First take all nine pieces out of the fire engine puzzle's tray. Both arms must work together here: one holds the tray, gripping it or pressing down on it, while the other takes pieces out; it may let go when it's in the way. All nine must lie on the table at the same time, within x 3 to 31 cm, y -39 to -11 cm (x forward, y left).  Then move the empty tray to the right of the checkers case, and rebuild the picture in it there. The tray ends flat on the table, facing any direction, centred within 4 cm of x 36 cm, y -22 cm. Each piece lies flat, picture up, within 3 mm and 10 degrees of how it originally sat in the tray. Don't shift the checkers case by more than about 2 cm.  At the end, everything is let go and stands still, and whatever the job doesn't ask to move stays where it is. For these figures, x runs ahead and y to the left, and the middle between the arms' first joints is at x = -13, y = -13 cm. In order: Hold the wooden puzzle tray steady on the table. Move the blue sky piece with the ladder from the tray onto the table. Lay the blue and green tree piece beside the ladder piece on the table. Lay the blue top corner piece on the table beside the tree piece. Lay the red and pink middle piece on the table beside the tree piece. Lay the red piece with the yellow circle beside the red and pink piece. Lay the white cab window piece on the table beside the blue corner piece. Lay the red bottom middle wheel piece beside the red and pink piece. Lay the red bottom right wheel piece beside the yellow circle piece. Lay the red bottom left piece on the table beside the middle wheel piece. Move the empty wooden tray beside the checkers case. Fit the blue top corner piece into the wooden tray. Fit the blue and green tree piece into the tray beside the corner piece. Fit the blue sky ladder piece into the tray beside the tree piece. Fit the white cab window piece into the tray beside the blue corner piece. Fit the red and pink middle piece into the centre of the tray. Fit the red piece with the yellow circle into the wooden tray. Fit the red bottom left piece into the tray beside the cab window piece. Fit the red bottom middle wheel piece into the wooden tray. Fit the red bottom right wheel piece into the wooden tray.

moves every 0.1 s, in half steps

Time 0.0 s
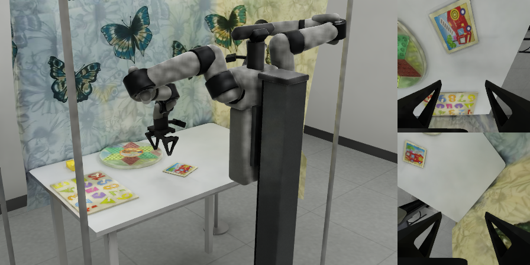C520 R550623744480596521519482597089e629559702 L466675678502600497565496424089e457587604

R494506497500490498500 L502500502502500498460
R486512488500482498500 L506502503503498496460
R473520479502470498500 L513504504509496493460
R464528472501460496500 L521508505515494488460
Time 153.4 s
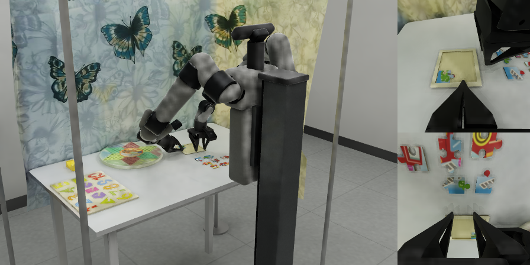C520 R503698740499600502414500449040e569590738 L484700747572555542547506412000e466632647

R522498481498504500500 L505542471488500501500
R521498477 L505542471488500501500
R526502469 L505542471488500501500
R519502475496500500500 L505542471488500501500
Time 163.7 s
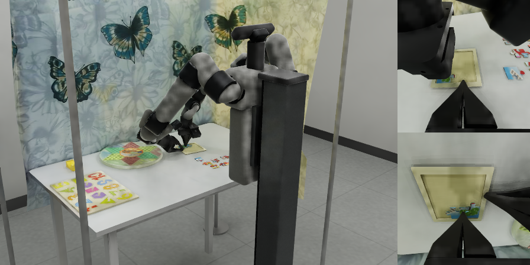C520 R485701761495600505413498450000e552601734 L484700747572556542547506412000e466632647

R501504508 L505542471488500499500
R499494506 L503542471488500499500
R499486504 L505542471488500499500
R505486505502500498540 L505542471488498501500
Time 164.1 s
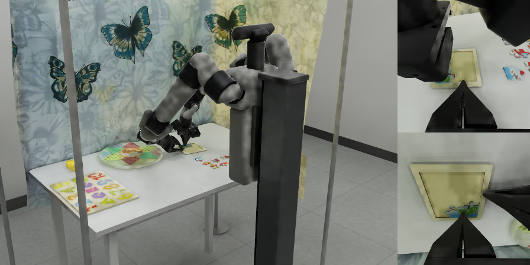C520 R484700761495600505413498450005e551601734 L484700747572555542547506412000e466632647

R513490508502500498540 L503542471488498501500
R517492510502500498532 L505542471488498501500
R524496513501502496511 L505542471488498501500
R526498511 L505542471488500499500
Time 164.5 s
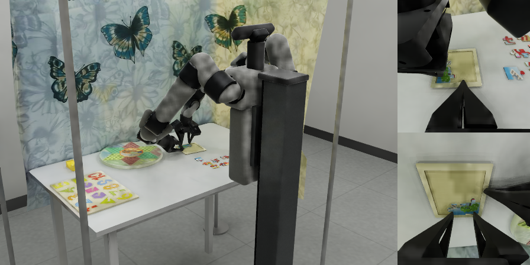C520 R485699762495600505413498450040e552600734 L484700747572556542547506412000e466632647

R521498507 L503542471488500499500
R515498508 L502542469488500499500
R513500508 L503542471488498501500
R511500509 L503542471490498501500
R511500509 L505542471490498501500
R511500509 L504542469488500501500
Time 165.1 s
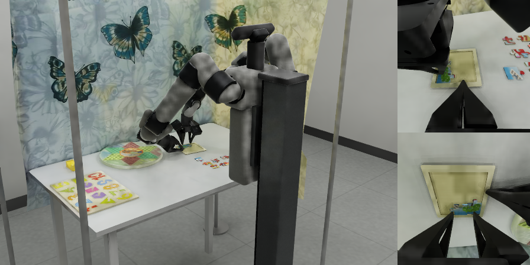C520 R486698762496600505413499450040e553599734 L484700747572555542547506412000e466632647

R511500507 L504542469488500501500
R506500503 L503542471488498501500
L503542471488498501500
L505542471488500501500
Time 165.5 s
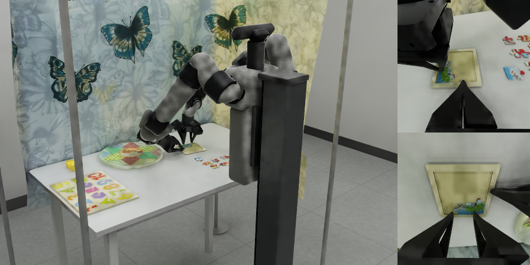C520 R488698763497600506413500451040e554599735 L484700747572555542547506412000e466632647

L503542471488500499500
R514498480 L503542471488498499500
R528496462 L503542471488498501500
R541496453498502498500 L505542471488498501500
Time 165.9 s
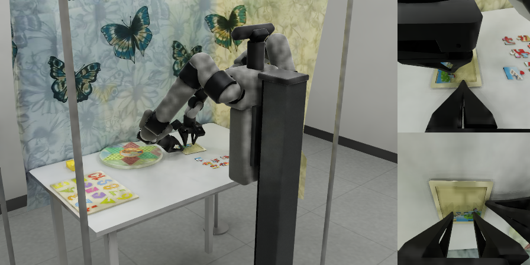C520 R490698757497600505414499449040e557597736 L484700747572555542547506412000e466632647

R545496456498504498500 L504542469488498501500
R545498454 L503542471488498501500
R527498471 L503542471488500499500
R520498467498504500500 L503542471488500499500
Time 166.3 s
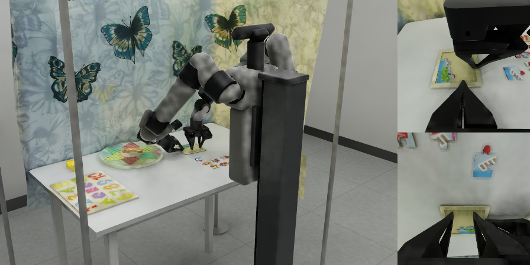C520 R498698746497600503413499450040e566592737 L484700747572555542547506412000e466632647

R520498453 L503542471488500499500
R530502436496502499500 L503542471488498501500
R519500459 L505542471488498501500
R507498473 L505542471488498501500
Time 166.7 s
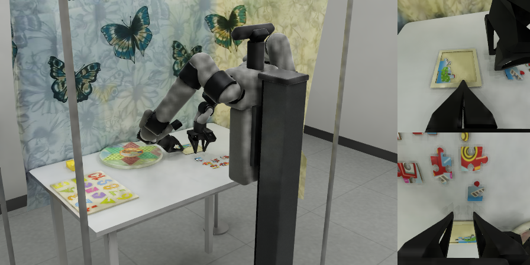C520 R502698736498600501413499451040e569590738 L484700747572555542547506412000e466632647

R498498470502502500500 L503542471488498501500
R501502458 L503542471488498501500
R498502466498500498500 L502542469488500501500
R497500474 L503542471488500499500
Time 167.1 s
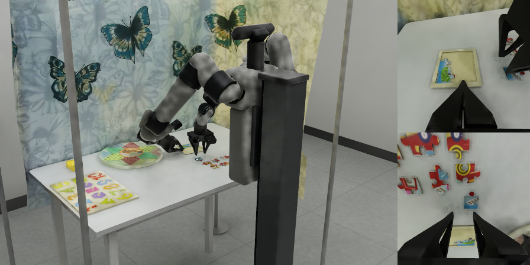C520 R503698730499600501412500452040e570590737 L484700747572555542547506412000e466632647

R495502476 L503542471488498499500
R496502482 L503542471488498501500
R494504487 L503542471488498501500
R492506487 L504542469488498501500
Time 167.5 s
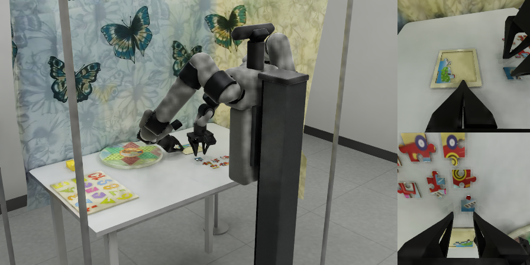C520 R502699728499600501412500453040e569590737 L484700747572555542547506412000e466632647

R494506483 L503542471488498501500
R494506483498500500500 L503542471488500499500
R494508485 L503542471488500499500
R496508484 L505542471488500501500
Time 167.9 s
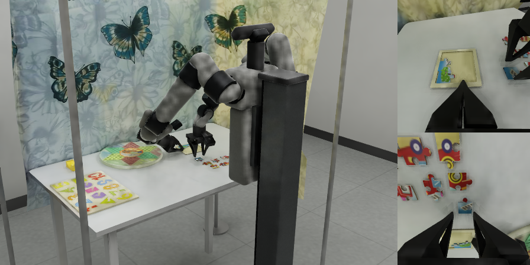C520 R502699726499600501412499453040e569590737 L484700747572555541547505412000e466632647

R497506488 L502542469488498501500
R497504492 L503542471488498501500
R497504494 L503542471488498501500
R497502494 L502542469488498501500
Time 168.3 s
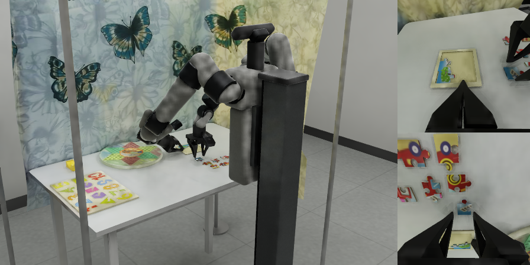C520 R501700725499600501412499453040e568591737 L484700747572555542547506412000e466632647

R497502494 L503542471488498501500
R498502496 L503542471488500499500
L503542471488500499500
L503542471488498499500
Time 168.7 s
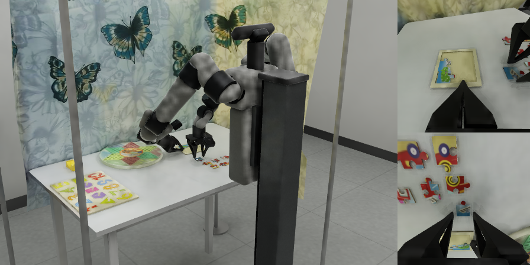C520 R501700725499600500412499452040e568591737 L484700747572555542547506412000e466632647

L503542471488498501500
L503542471488498501500
R500508498502500498500 L503542471488498501500
R501514496 L504542469488498501500
R501516496 L502542469488498501500
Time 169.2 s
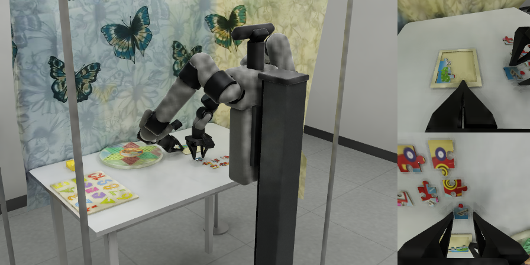C520 R501701723500600500412500452040e567592737 L484700747572556542547506412000e466632647

R504514503 L503542471488500499500
R503508508 L503542471488500499500
R501504506 L503542471488500499500
R499502506502500498482 L502542469488498501500
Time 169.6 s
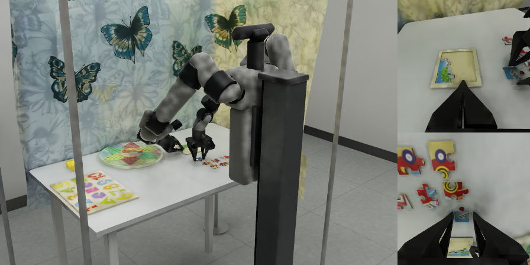C520 R501702723500600500412500453036e567593737 L484700747572555541547505412000e466632647

R501502506502500498482 L503542471488498501500
R501502508502500500491 L503542471488498501500
R503502510502500500495 L503542471488498501500
R503502506500500500495 L503542471488498501500
R503502506500500500495 L502542469488498501500
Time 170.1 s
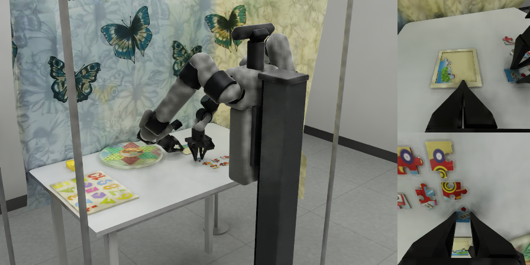C520 R501702722501600500412501452028e567593737 L484700747572555542547506412000e466632647

R503488508502500500505 L503542471488500499500
R503474508 L503542471488500499500
R502478504 L503542471488498501500
R500486500 L503542471488498501500
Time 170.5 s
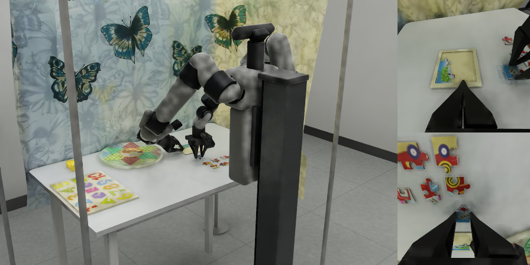C520 R501700724501600502412501452028e567591737 L484700747572555542547506412000e466632647

R499494494 L504542469488500501500
R501496494 L503542471488498501500
R501496494 L503542471488498501500
R501496496 L503542471488498501500
R500496496 L503542471488498501500
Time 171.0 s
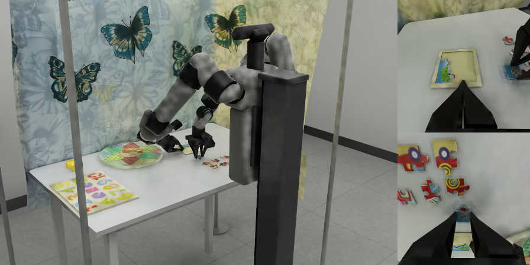C520 R502700724501600501412501452028e568591737 L484700747572555542547506412000e466632647

L503542471488500501500
L502542469488500499500
L502542469488498499500
L503542471488498501500
R498496516 L503542471488498501500
R496492533 L502542469488498501500
R487494562 L503542471488500501500
